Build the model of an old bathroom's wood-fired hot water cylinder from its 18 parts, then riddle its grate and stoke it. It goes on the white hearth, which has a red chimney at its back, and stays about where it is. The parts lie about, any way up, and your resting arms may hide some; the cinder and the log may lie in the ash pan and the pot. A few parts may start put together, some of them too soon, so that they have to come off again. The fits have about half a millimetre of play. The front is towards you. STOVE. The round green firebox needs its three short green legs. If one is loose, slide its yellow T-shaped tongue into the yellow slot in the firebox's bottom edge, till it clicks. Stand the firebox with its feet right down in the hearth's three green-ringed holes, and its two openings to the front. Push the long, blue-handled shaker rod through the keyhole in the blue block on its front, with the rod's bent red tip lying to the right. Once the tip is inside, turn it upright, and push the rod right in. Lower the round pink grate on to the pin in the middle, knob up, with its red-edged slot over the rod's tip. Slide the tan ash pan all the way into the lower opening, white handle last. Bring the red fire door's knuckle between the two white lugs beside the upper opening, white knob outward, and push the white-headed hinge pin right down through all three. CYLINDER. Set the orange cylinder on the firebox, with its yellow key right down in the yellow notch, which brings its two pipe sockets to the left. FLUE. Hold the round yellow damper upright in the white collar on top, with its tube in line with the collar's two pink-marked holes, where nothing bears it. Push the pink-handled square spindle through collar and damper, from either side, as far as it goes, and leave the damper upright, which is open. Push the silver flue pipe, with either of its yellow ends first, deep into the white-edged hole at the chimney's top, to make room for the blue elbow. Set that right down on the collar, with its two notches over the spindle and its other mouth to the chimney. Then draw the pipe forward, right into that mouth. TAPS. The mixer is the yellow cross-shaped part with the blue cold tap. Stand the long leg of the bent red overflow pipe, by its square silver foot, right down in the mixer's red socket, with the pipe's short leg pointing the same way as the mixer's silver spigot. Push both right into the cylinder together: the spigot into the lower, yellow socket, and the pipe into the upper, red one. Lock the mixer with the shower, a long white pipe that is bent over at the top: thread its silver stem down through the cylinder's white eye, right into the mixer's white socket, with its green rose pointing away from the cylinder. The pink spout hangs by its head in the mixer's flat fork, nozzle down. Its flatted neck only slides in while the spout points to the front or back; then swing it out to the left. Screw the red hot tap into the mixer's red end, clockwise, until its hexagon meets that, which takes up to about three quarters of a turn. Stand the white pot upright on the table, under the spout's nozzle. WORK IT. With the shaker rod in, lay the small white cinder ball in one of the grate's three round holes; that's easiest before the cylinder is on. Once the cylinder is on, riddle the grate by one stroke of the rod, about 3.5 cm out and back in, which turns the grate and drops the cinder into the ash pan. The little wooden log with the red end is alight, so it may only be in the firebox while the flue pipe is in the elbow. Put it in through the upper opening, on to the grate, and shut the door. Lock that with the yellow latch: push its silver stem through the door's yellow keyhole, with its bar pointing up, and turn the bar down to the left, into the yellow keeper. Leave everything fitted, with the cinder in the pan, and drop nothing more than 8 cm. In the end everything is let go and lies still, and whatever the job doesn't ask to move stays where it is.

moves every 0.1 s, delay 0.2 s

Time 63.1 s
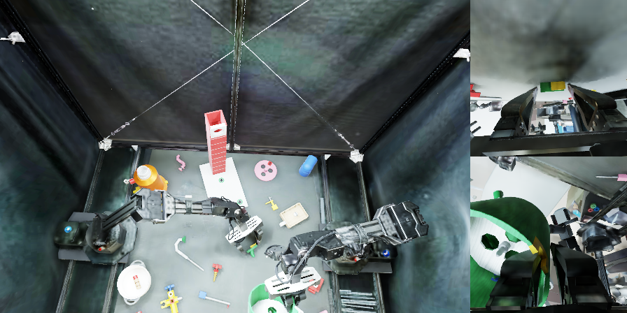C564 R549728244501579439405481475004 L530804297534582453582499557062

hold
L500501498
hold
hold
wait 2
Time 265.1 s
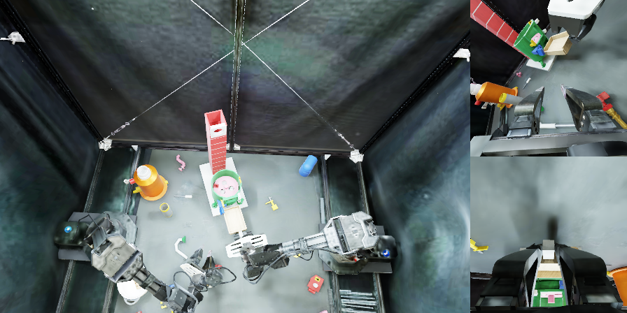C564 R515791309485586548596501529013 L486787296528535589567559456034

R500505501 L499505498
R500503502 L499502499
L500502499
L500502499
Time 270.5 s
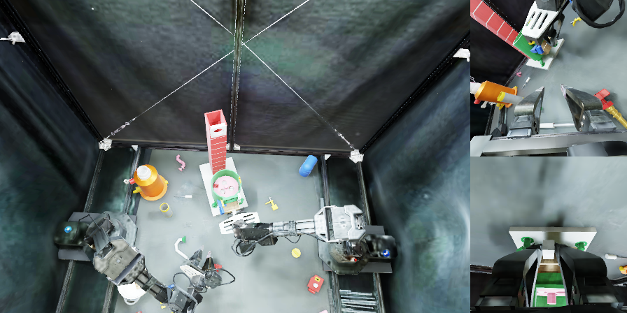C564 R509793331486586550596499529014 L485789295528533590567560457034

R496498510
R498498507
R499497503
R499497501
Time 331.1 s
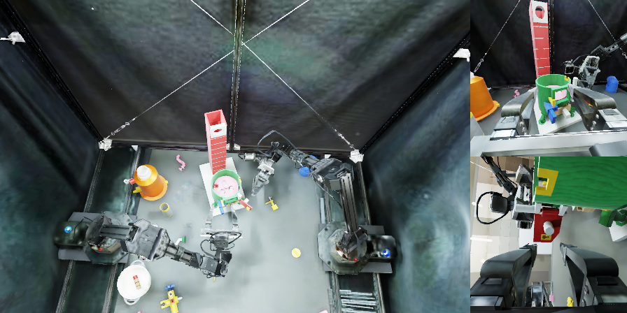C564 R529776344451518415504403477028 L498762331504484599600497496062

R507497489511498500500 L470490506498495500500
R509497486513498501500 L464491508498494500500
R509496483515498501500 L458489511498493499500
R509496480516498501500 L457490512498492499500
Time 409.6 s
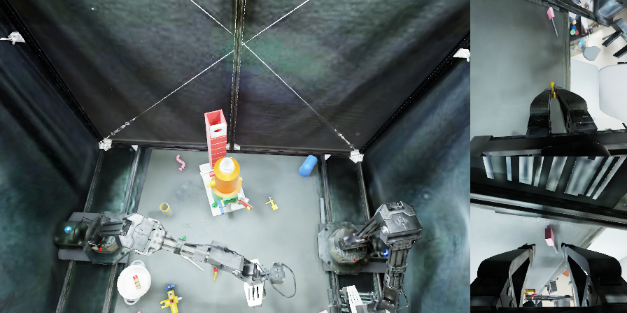C564 R599796240450586492484499599031 L538780253544582463497461408003

R500498497 L511497499504508495498
R500498498 L511495498503507495498
R500499498 L510494498504507495498
R501499498 L509494497504507496498
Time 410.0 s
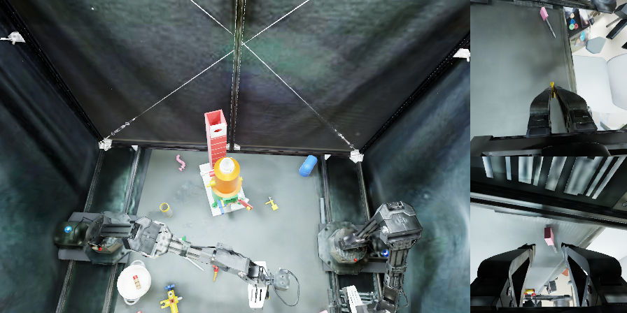C564 R599796240450586492483499599031 L541783252543583464484467407003

R501499498 L507492497502506496498
L505490498500503497498
L504487499
L503487500
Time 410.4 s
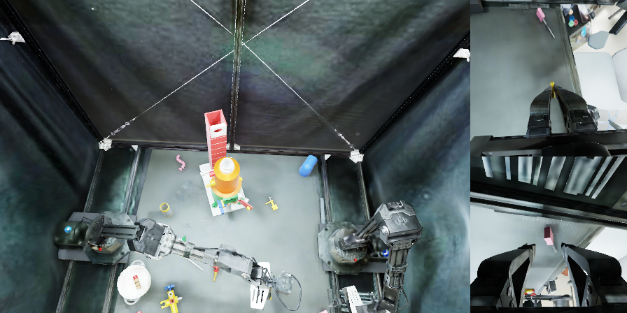C564 R599796240450586492483500599031 L543785252542583464477472407003

L503488500
L503488500
L504487501
L504487501
L503489500
L503489500
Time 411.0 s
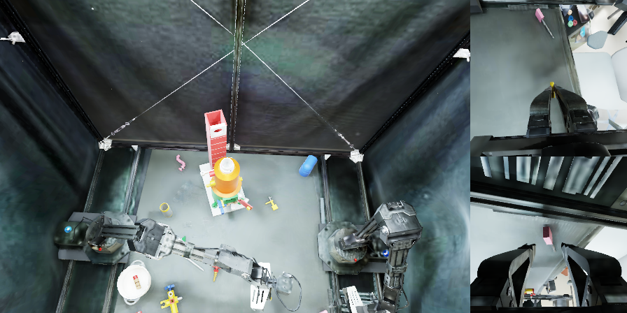C564 R599796239450586491483500599031 L543784251542583464476471407003

L503489500
L503489500
L503490500
L503490501
L502491500
L502491500
L501492500
L502492501
L502492501
L502492500
L501492500
L501492500
L501493500
L501493500
L502491501
L501493500
L501493501
L501494500
L501493500
R496504502501495497500 L501493500
R493508503502489494500 L501493500
R489512505502487492500 L501493501
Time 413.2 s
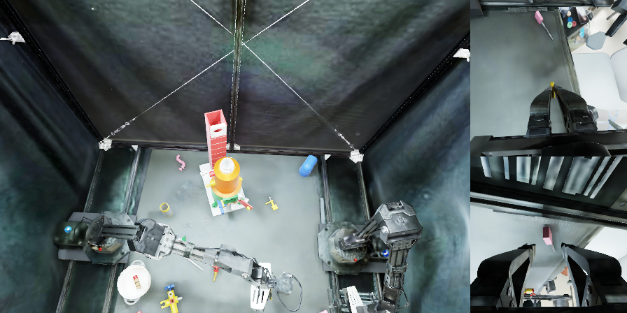C564 R600796239450586491481500598031 L543784251543583463476471407003

R489515506502487493500 L501493500
R491516505502492495500 L501492501
R493516504502497498500 L500494501
R494515506 L501493500
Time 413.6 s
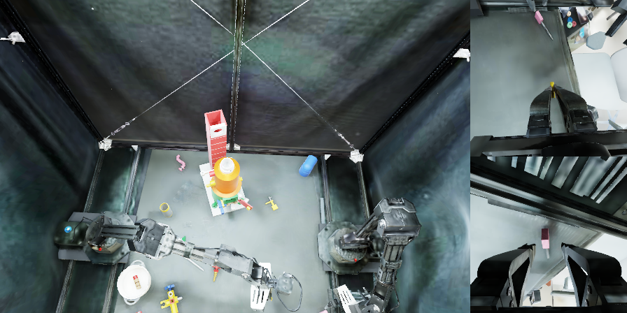C564 R597799238459590484466501594031 L543784251543583463476471407003

R496512505 L501493500
R495511506 L501493502
R496511506 L501493500
R495511506 L501493501
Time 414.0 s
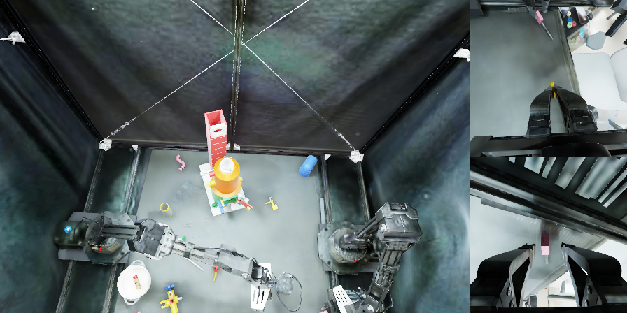C564 R596803238461590484464501593031 L543784251543582463476471407003

R497507505 L501493500
R498503503501500499500 L501493501
R499502504 L501493500
R499502504 L501492500
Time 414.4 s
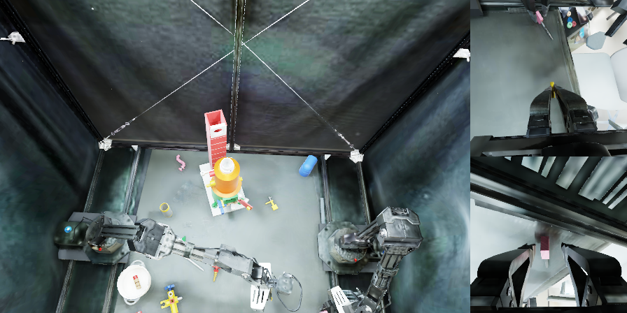C564 R595805238461591484464501593031 L543784251543582463476471407003

R499502504 L501493501
R498501504 L501493500
R499501504 L501493501
R498502505 L501493500
R498501503 L501493500
R498502504 L501493501
R499502504 L501493502
R499501503 L501493501
R499501504 L501493500
R499502504 L501493502
R499502504 L501493501
R499501504 L501493500
R498502504 L501493500
R499501504 L501493501
R499502504 L501493501
R499501504 L501493501
R498501504 L501493502
R499501504 L501492500
R499501504 L501493500
R499502504 L501492500
R499501503 L501493501
R499502504 L501493500
R499501503 L500494501
R498502504 L501494501
R498502504 L501493500
R498502505 L501493501
R498503507 L501494502
R497503508 L501493501
R497504510 L501494501
R498503509501501500468 L500494501
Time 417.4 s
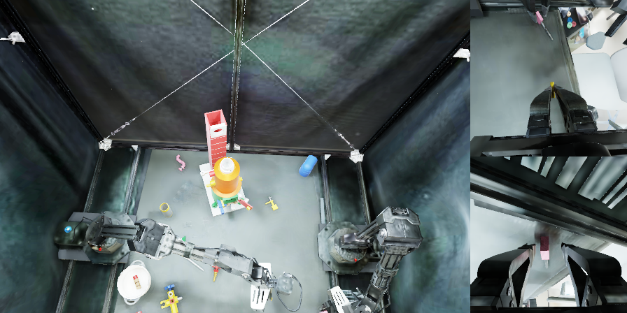C564 R595805237461591484464501593031 L543783251543582463476471407003

R499502506501501500468 L501493501
R499502506501501500483 L501493500
R499502505501501500492 L501493501
R500502505501501500492 L501494501
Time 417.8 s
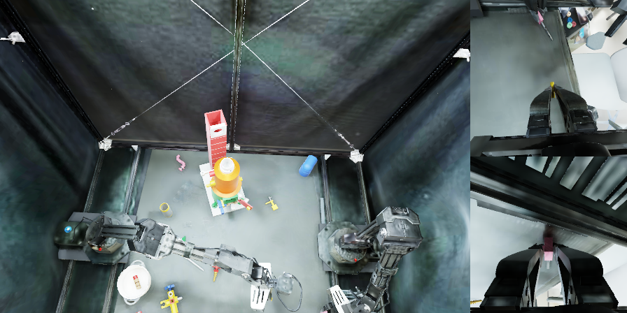C564 R594805238461591484464501593009 L543783251543582463476471407003

R500503506501500500492 L501493500
R499502505 L501494501
R499502506 L501494501
R499503506 L501494501
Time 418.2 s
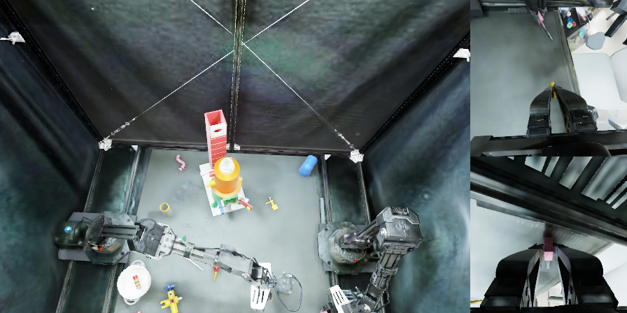C564 R594805238461591484464501593009 L543783251543582463476471407003

R500503506 L500495501
R500503506 L501493501
R500503507 L500495501
R500503506 L500496501
R499503506 L501495501
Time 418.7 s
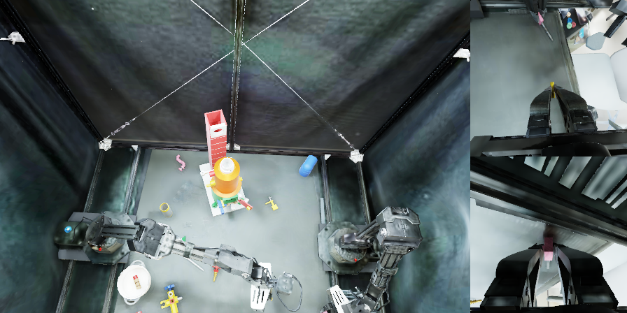C564 R594805238461591483464502593009 L543783251543582463476471407003

R499503506 L500497501
R500502506 L500496501
R500502506 L500497501
R500503506 L500496501
R500503506 L501495501
R499503506 L500498501
R499503507
R500503507 L500498501
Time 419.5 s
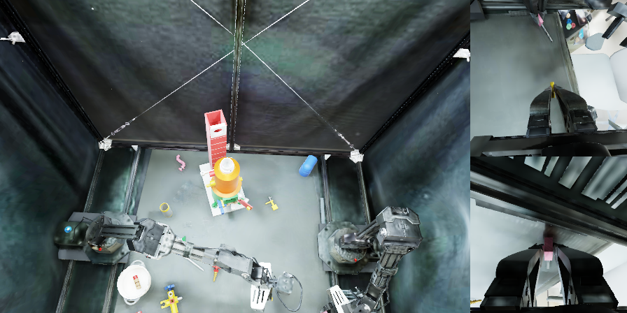C564 R594805238461591483464502593009 L543782251544582463475471407003

R500503506
R500503506
R500503506
R500503506
R499503506
R499503506
R500502505
R500502505
R500502505 L499502500
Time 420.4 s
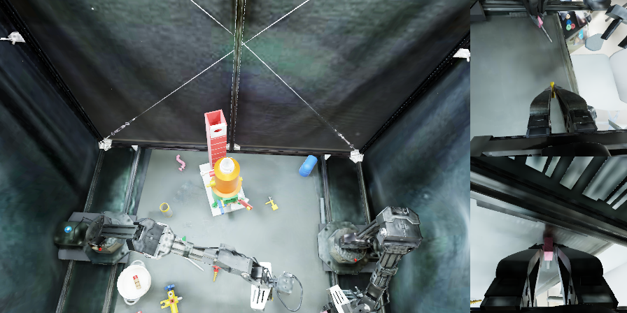C564 R594805238461591483464501593009 L544781251544582463475471407003

R500502505
R500502505
R500502505
R500502504
R500501503
R500502503
R499487499 L494494508501494499498
R499472495499500500492 L488486517502489497498
R499468491 L487484517502489496498
R493468483495500502492 L487485520503488495498
R489467477494498504492 L486489524504485495498
R488472478494498505492 L488490519504488496498
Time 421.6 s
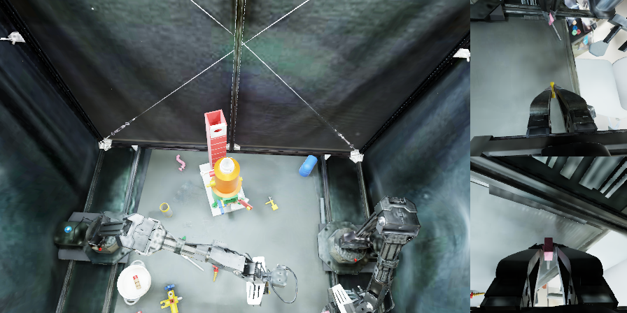C564 R594798238461591483463501593009 L540777257551581470486474405003

R485472476494498506492 L489492518504489496498
R481471472493498507492 L488494518504489497498
R478469469492498507492 L487492518504489497498
R484477477494498505492 L491496510504493498498
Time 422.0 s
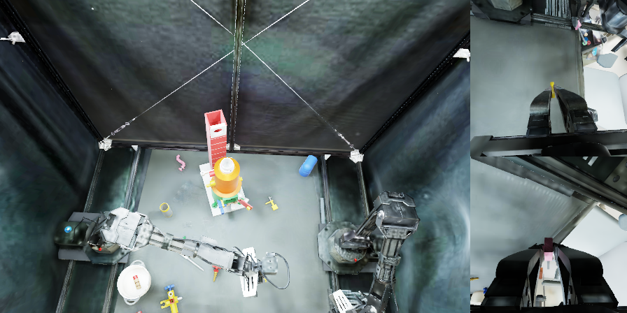C564 R590789231456587477461505592009 L537772267559579482502477403004

R482475479494499506492 L491496509504493498498
R479471477493499508492 L489496511504491497498
R474466476493499509492 L487495515504489497498
R480474481494499506492 L491497509504493498498
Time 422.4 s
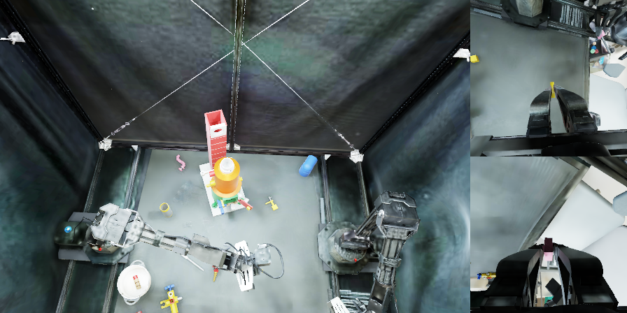C564 R584782225451582471459507591009 L533768274564577493514480403003

R479473484495500506492 L491498511504493498498
R476467481494499509492 L489497513504491498498
R469459478492499511492 L487496516505490498498
R470462479493499511491 L491499510505493499498
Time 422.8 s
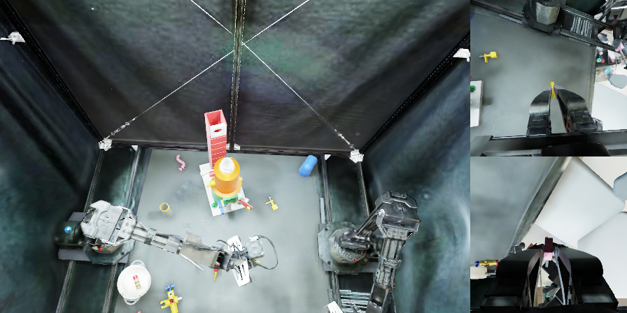C564 R579776221446578468459509591009 L530764280568574504526481405003

R462456481492501512490 L491499510505493499498
R454450483492501515489 L489497512504491498498
R465460486494500511489 L492500508503494499498
R479469487495499508490 L496503501503498501498
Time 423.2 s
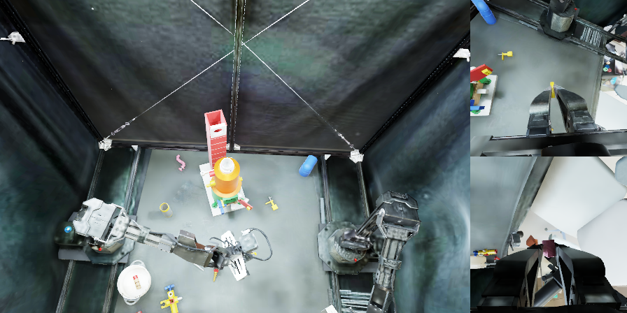C564 R572769218441573466460509591011 L527761287569571515537483409003

R480469487494499508491 L499508496
R479469487494500507491 L500508495
R479469487494500507491 L501507494
R480469486493500507491 L501507495
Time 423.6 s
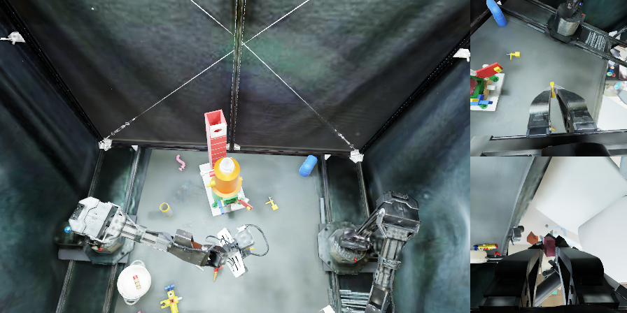C564 R571768218439572467459508591010 L525759290569570519541484410003

R480469486493500507491 L501508494
R479470487494500507491 L501508493
R479470487494500507491 L501508493
R480470486493500507491 L501507493
R479470487493500507491 L501507494
R479470487494500507491 L501507495
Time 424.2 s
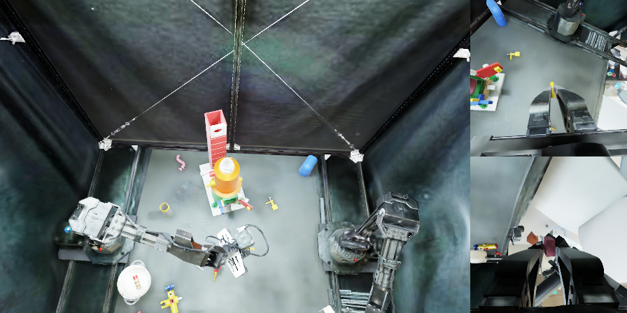C564 R571768218439572467459508591010 L525759289569570519541484410003

R480470486494500507491 L502507497
R480470487494500507491 L502507498
R480469486493500507491 L501508499
R479469486493500507491 L502507499
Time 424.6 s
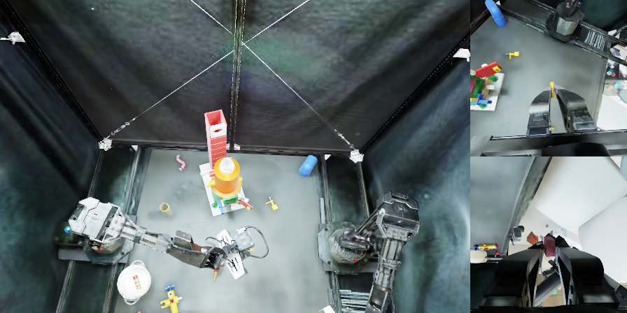C564 R571768218439572467459508591010 L525759288569570519540485410003

R479469486493500507491 L502507499
R480470487493500507491 L502507498
R479469486493500507491 L502507499
R479469487493500507491 L502507499
R480470487494499507491 L502508498
R480469486493499507491 L502507499
R480469486493500507491 L501508499
R500500500500500500491 L500500500500500500498
L500500500
R502501499
R502500499
R501499498
R501498498
R501499498
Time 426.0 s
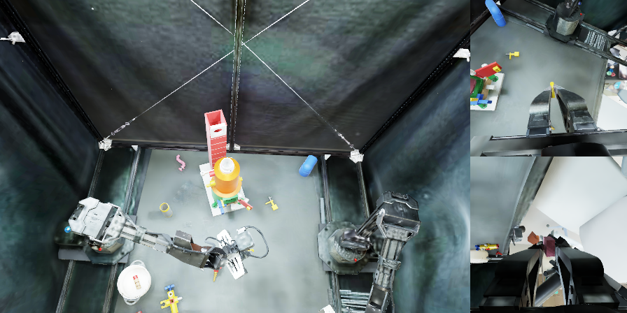C564 R571769219439572467460508591010 L525759288569570519540484410003

R493490496498500503491 L493495511502493498498
R485481495497501505491 L486488524504486496498
R486481495496501504491 L486489523504487497498
R479473494495502506491 L486487525505487497498
R472465492493502508491 L484487529506484496498
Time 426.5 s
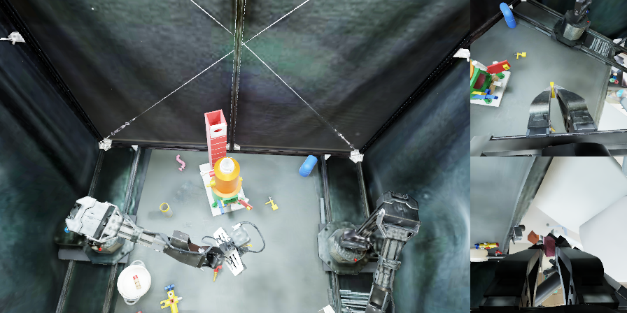C564 R570768219438571467460507591010 L523757293569567527549484414003

R471464492493502508491 L487489524505487497498
R461454494492504511491 L491492518504491498498
R462454493492504511491 L495497509502495500498
R463455493492504510491 L497500505
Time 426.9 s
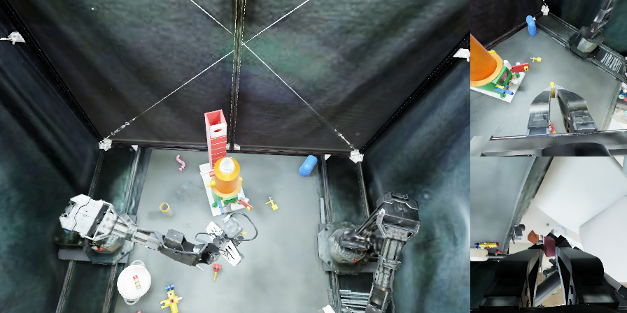C564 R570768219438571467459507591010 L518752302567562541562485423003

R466460494492503509491 L499501502
R500500500500500500491 L500500500
R500500500500500500491 L500500500
R508505499
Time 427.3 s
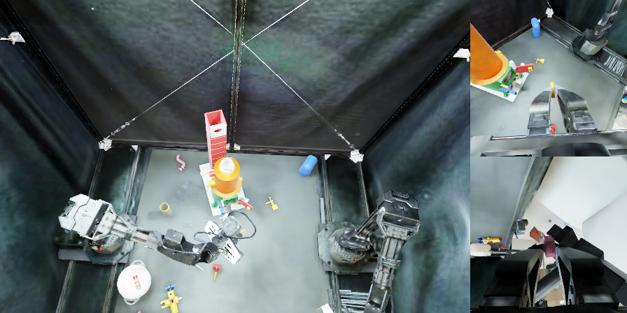C564 R566765220435569468462507592010 L517751303565562544564485425003

R499497498
R498497499
R498497499
R489487498498501503491 L497497507501496499498
R481477496496502506491 L493494514502492498498
R474469495495503507491 L491490519503490497498
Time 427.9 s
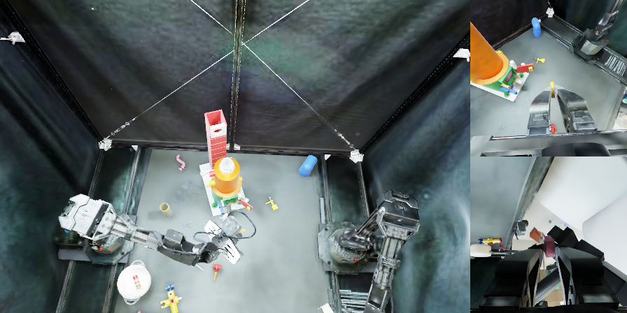C564 R567766220436570468461506592010 L517751304565562544565486425003

R473465494494502508491 L490489522503489497498
R481474495496501506491 L492494517503492498498
R490483496497500504491 L496497510502497499498
R496490496 L498500506
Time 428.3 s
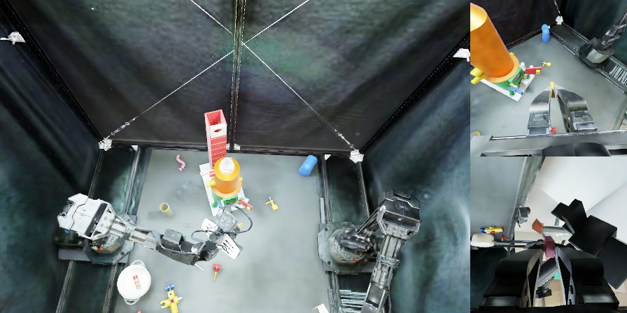C564 R560759220430564468464507593010 L515748309562559552572485432003

R497491496 L499500505
R498491496 L498501505
R497491497 L498502505
R498491496 L499501505
R497492497 L499501505
R498491496 L499501505
R498491497 L499501505
R498492497 L499501505
R498492496 L499502505
R498493496 L499502505
R498492496 L499501505
R498492496 L499500504
R498492497 L499500503
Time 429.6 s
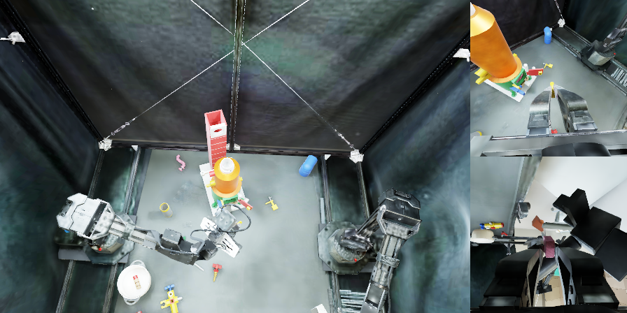C564 R559757219429563468463507593010 L514748310562558554573485433003

R498493497
R498492496
R498492496 L500501502
R498492496
R498493497
R498492496
R498493497
R498493497
R498492496
R498492497
R497488511 L497496507501496499498
R497484525 L494492512502492498498
R497488524 L495493511501493498498
